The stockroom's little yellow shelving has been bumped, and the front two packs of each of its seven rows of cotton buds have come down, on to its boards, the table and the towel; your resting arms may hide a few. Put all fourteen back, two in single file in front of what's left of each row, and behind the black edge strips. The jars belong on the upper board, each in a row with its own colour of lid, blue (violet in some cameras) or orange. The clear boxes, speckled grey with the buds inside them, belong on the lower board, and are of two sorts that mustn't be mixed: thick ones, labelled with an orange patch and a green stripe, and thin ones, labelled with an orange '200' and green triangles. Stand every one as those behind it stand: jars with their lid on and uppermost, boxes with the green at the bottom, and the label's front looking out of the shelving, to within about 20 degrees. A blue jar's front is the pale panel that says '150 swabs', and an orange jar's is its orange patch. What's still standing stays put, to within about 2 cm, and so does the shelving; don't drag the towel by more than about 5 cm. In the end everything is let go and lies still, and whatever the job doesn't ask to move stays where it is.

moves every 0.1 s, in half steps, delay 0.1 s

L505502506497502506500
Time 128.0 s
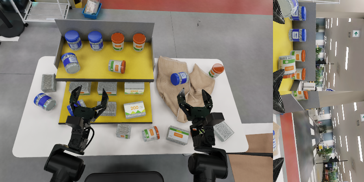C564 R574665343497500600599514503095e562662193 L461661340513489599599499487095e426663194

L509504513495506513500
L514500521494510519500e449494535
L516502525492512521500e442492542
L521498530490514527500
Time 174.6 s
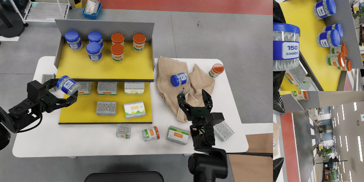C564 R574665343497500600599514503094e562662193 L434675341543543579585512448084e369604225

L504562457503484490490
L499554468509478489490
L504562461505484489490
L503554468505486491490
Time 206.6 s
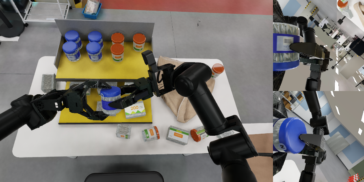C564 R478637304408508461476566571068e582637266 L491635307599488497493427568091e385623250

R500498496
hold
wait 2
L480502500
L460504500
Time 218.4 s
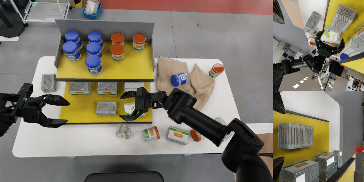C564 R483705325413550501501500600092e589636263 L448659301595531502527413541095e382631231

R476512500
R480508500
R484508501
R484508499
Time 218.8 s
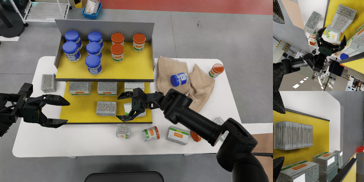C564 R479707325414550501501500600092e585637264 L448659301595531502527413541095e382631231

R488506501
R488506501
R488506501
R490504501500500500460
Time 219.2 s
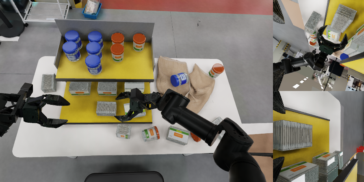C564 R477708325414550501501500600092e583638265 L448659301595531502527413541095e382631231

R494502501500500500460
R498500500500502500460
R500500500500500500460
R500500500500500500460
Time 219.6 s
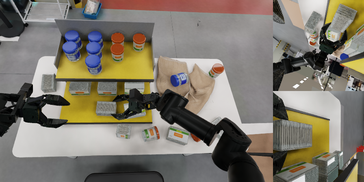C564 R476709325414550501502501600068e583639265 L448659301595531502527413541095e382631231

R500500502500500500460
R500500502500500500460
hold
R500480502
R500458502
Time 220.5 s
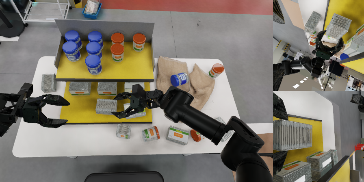C564 R479695324411546501507510599068e591634263 L448659301595531502527413541095e382631231

R547448490471516515490
R547452488469516515490
R549456485471516515490
R549456487471516515490
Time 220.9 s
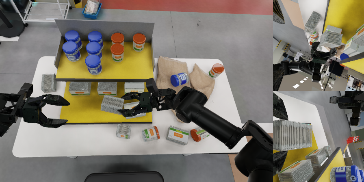C564 R488685321407537503516533593068e600631258 L448659301595531502527413541095e382631231

R551460487469516513490
R551460487469516513490
R551460487471514515490e535492461
R551462487471514515490e534492459
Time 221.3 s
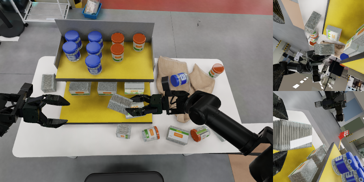C564 R497679319405530505521552583068e608628253 L448659301595531502527413541095e382631231

R551460487469516517490
R553462487469516515490
R553464487471516515490
R553464487471514515490
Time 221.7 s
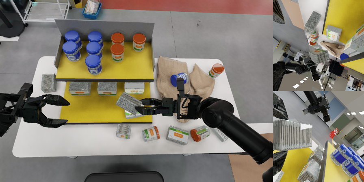C564 R508670316402519512522574564068e615624244 L448659301595531502527413541095e382631231

R555466485469514515490
R555464485469514517490
R557466485471514517490
R557468485471514515490
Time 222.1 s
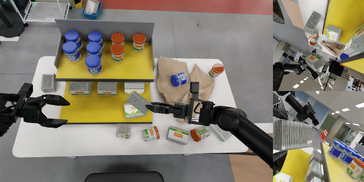C564 R517664314402511517518587546068e620619239 L448659301595531502527413541095e382631231

R557466485469514515490
R557466485469514517490
R559468485471512517490
R559470485471512517490
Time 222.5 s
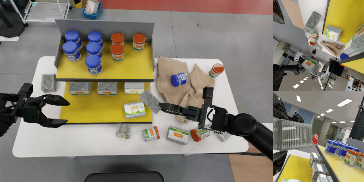C564 R528657311403504526510597524068e625611232 L448659301595531502527413541095e382631231

R559470487471514517490
R553474487473512515490
R537484489481506510490
R529486491485506509490
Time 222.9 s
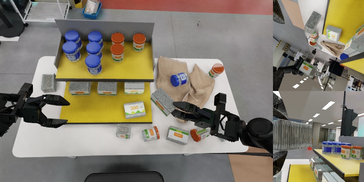C564 R539651309406499533501600505068e628603228 L448659301595531502527413541095e382631231

R530486495485506509490
R526488494487504507490
R522490498491506507490
R514494497494504505490
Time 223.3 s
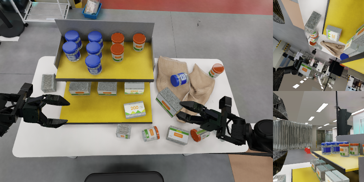C564 R544648308407497537495600495068e629600226 L448659301595531502527413541095e382631231

R510496497496502502490
R510490497494502505490
R514490497492502505490
R516492497492502505490
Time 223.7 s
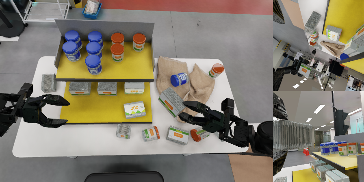C564 R546647307408496539492599490068e630598225 L448659301595531502527413541095e382631231

R516492499494504505490
R510496499
hold
hold
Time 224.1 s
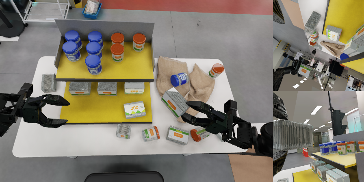C564 R549647307409496541490599488068e630596225 L448659301595531502527413541095e382631231

R500496500
R500496500
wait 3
R484502501501494494490 L504498502494498499495
R470506503503490490490 L511498505488496499495
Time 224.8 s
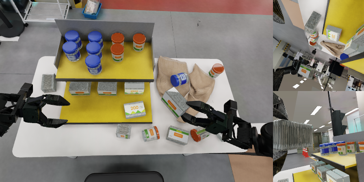C564 R548647307408496540491599488068e630597225 L449659301595531502527413542095e381631231

R452502504505484486490 L515500507480494498488
R442504505506480483490 L519500506474494496490
R432502506510478481490 L523502506470494497483
R428504509510476477490 L525502508468494497487e500500496
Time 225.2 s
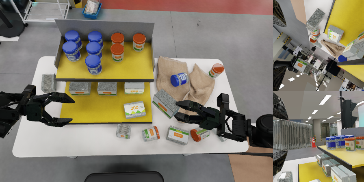C564 R537650307404509528506599490068e628602229 L452659303596528502522422559081e380630230

R448498505507482485490 L516500505480496498491e502504498
R448496507509484487490 L516498505480496496494
R440510504510480479490 L517498512471494495500
R446498503509484487490 L515502507478496496500
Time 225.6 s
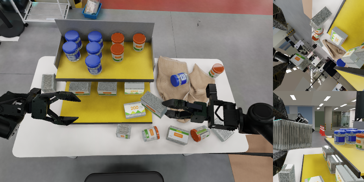C564 R527652307403520516520598496068e626608234 L455659305597526501518432571072e380630230

R446498505509484487490 L514500505480496498500
R438512500510480479490 L515498509476496496500
R446502501509482487490 L513498505484498497500
R446502499509482487490e466530545 L513500505486498499500
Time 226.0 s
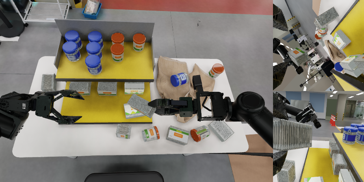C564 R515653307405531504532595506068e620614244 L458659307597524500514445582070e380629230

R440516500512480479490 L511498507484496497500
R444502497509484487490 L508498503488498497500
R446504499511484485490
R442516497512480481490
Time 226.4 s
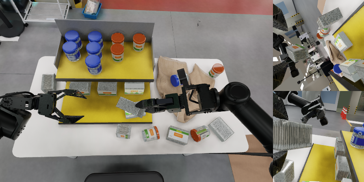C564 R505657306411545497544589516068e613618253 L460659308597522500511452587070e380629230

R443506495509482487490
R455506496507486487490
R464510497509488487490
R461506496507488491490
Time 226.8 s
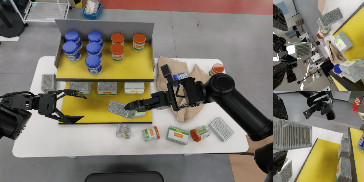C564 R496659305415553491549583525068e607619261 L460659308597522500511452587070e380629230

R470506499505490491490
R482504500503494494490
R486500499504494496490
R488504499504496496490
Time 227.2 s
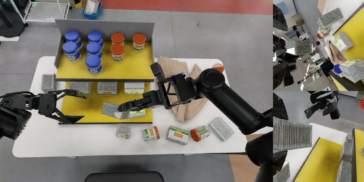C564 R491660305419557487552580531068e602619266 L460658308597522500511452587070e380629230

R484504499504496496490
R486506499503496494490
R484504499503494494490
R484502501504494496490
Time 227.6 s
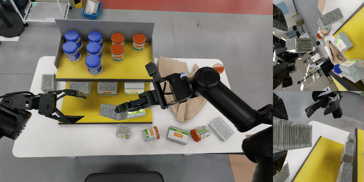C564 R489661304421560486553577534068e600619268 L460658308597522500511452587070e380629230

R490500501
hold
hold
hold
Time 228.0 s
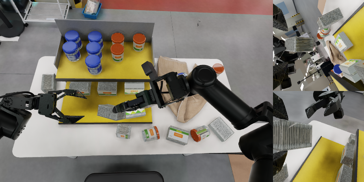C564 R487661304422561485554576536068e598619269 L460658308597522500511452587070e380629230

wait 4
L514504497500498500500
L530510495500494500500
L539514490
L541514490496498498500
L528508495
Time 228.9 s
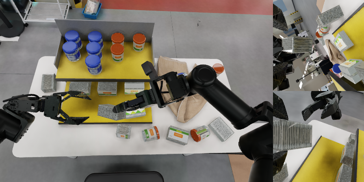C564 R487661304422561485554576536068e598619269 L466660307597522503509452587070e380629229

L524508496
L524508500
L526506498
L520504500
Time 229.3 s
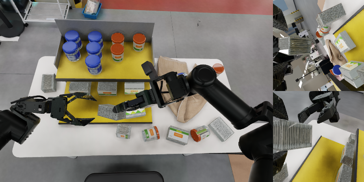C564 R487661304423561485554576536068e598619269 L471662306598522503508453588070e381631229

L516504501
L516504501
L514502501
L512500501
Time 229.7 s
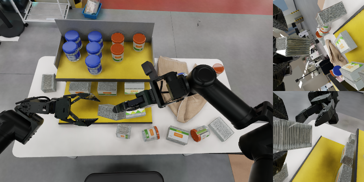C564 R487661304423561485554576536068e598619269 L474662306598522502508453588070e382632230

L512502501
L510502501502500500460
L508502501502500500460
L504500502500500500460
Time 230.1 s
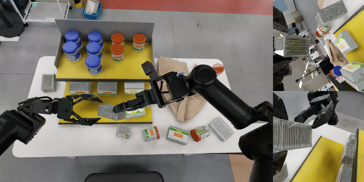C564 R487661304423561485554576536068e598619269 L475663307598522503508453588055e382633230

L502498500500500500460
L502498500500500500460
L502498500500500500460
hold
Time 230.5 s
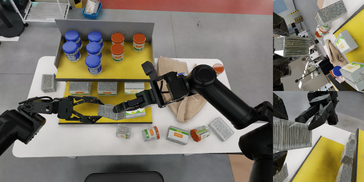C564 R487661304423562485554576536068e598619269 L476663307597522502509453588045e382633230

hold
R500500500500500500514
R500500500500500500514
R500500500500500500513
R500500500500500500507
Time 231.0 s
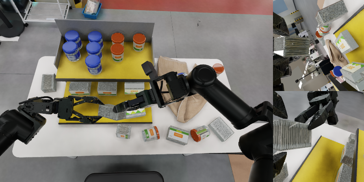C564 R487661304423562485554576536080e598619269 L476662306597522502509453588045e382633230

hold
hold
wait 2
R514488503
R529476505
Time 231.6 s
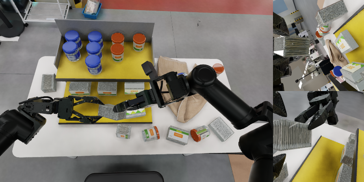C564 R487661304423561485554576536082e598618269 L476662306597522502509453588045e382633230

R549468514502502498500
R562464520504504498500
R544476518504504498500
R544488524509510493500 L487510509496498504490
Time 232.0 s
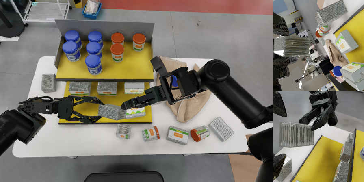C564 R496655306423562486555576536082e603614268 L476663307597522502509453588045e382633230

R557496529515514489500 L473518517493496509490
R555496527515512489500 L475516514495496507490
R551506527515512487500 L466522519493496511490
R551512531519516484500 L452532528487494515490
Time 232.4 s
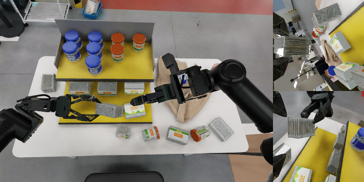C564 R505654311427568498563568539082e609611263 L472666309596527504509457590045e382632231

R540508524515512489500 L458522526491494513490
R534508517513510491500 L460524524491496513490
R534512523515512489500 L452532527485494515490
R540514524515514487500 L443536535486492517490
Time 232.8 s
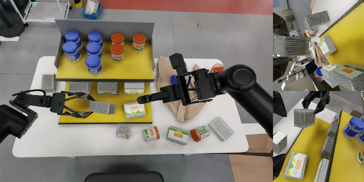C564 R514657317435574514573556540082e614609258 L462673316592538505509467594045e381630233

R536514521513512487500 L443534533486492517490
R534512519513510489500 L443534533486492517490
R530510519513510489500 L443534531486492517490
R521508512507508493500 L464522521491494511490
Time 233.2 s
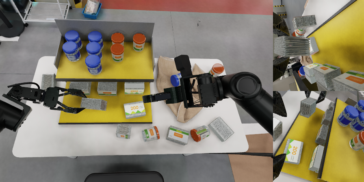C564 R520659321443578526580546539082e617608254 L450680322586550505507478597045e382628237

R517506506506506495500 L464520519491494511490
R519508510507506493500 L454530522485494515490
R521508512507506493500 L443534531484492518490
R515504507504504496500 L466518521493494511490
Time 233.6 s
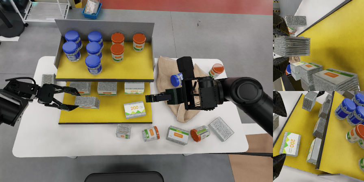C564 R523660323446578531583541538082e618608252 L442685326582557505504486599045e383628240

R508502503 L469516517493494511490
L465520513491496511490
L465518517491494511490
L471516515493494509490e502482522
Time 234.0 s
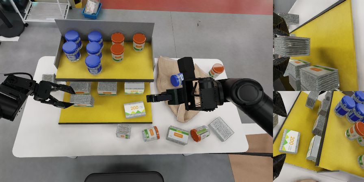C564 R524661324448579533584540538082e619607252 L435689330576565504500493600045e384627244

L483508508495498507490e497482516
L480508506495500507490
L484508505496498504490
L484510505496498504490
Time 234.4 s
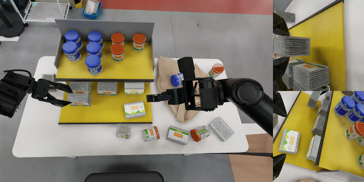C564 R524660324448579533584540538082e619607252 L431691332574567504499496600045e385625247

L486510503496498504490
L486506505496498504490
L486508505496498504490e499486510
L488506505496498504490e499484512
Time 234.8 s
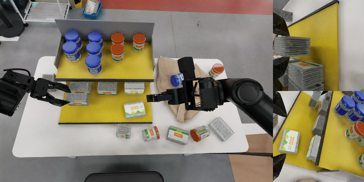C564 R524660324448579533584540537082e619607252 L429692333572569503497498600045e385625248

L490504501
L496500500
hold
hold
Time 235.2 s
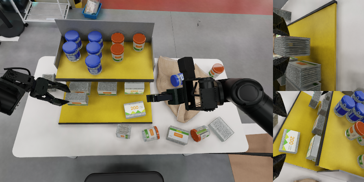C564 R524661324448579533584540537082e619607252 L428693333571570503497499600045e386624250

L496514500500500496490
L494524505501500494490
L494526503
L496520500500498496490
L498518500
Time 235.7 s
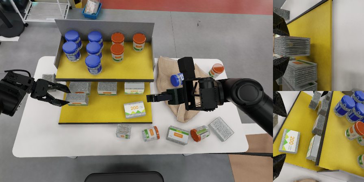C564 R524661324448579533584540537082e619607252 L427697334573568504497498600045e388625252

L500518498
L502514498
L500516498e505496510
L500516498e507496511
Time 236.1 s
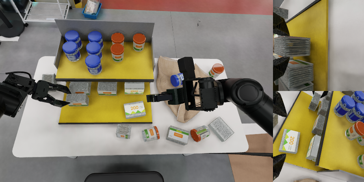C564 R524661324448579533584540537082e619607252 L427699334574567504496498600045e390627253

L498514496498502502514
L502506500500500500511
L502502500500500500509
hold
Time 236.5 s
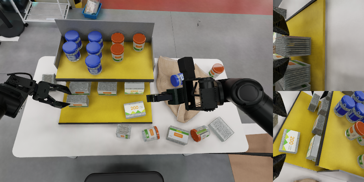C564 R524661324448579533584540537082e619607251 L427701334574568504496499600053e391626254

hold
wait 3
R502508496504494502500 L484486497
R505514489508488501500 L468472497
R508526477510480501500 L456458498500496498500
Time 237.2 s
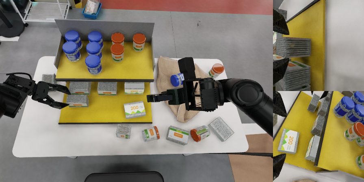C564 R525662324446577534582539542082e620607250 L424699333573568503497500600055e390625253

R508530473512476501500 L452452500499490494500
R511538469514472501500 L457458496495480484500
R511540465516468501500 L469468493490474479500
R513542463516466501505 L479482490488472477500
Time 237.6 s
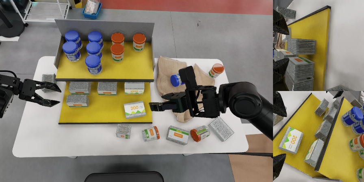C564 R527668319439573531571534561082e622607244 L416691332579560510484505599055e385623249

R511542463514464501505 L486484495490470477500
R511544463514464501505 L490488499490470477500e477492470
R511544465514466501500 L492490501490472477500e481490474
R511544463514466499500 L494496499486474479500
